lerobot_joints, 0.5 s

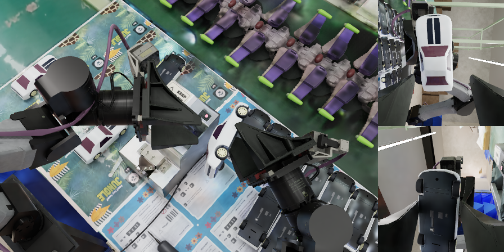R joints 34 119 63 70 -36 109, 362 82 234, 33 92 19, -11 24 -96, 54. L joints -6 67 30 35 40 -89, 313 140 251, 69 -72 -3, 3 -2 100, 73. Camera 150 -3 758, 29 27 -92, 68 -74 0
{"right_j1.pos": 33.6, "right_j2.pos": 118.9, "right_j3.pos": 62.8, "right_j4.pos": 70.0, "right_j5.pos": -35.8, "right_j6.pos": 108.9, "right_grip.pos": 62, "left_j1.pos": -6.4, "left_j2.pos": 67.1, "left_j3.pos": 29.9, "left_j4.pos": 34.6, "left_j5.pos": 39.7, "left_j6.pos": -88.9, "left_grip.pos": 84}

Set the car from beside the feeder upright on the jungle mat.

{"right_j1.pos": 33.3, "right_j2.pos": 118.5, "right_j3.pos": 63.3, "right_j4.pos": 70.3, "right_j5.pos": -36.0, "right_j6.pos": 108.9, "right_grip.pos": 42, "left_j1.pos": -6.4, "left_j2.pos": 67.3, "left_j3.pos": 29.7, "left_j4.pos": 35.1, "left_j5.pos": 39.7, "left_j6.pos": -88.9, "left_grip.pos": 85}
